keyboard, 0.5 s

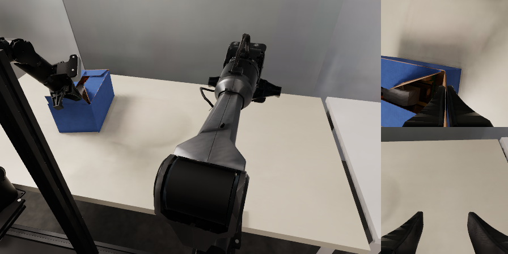R 140 362 566, 21 71 67, 96 -1 -29, 54. L -355 459 694, 31 86 40, 16 36 -92, 3. Camera 630, 1 64 77, 100 -1 0

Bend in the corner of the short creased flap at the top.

R> x1 L> a3 f3 s2 k3 q8 l8 x3
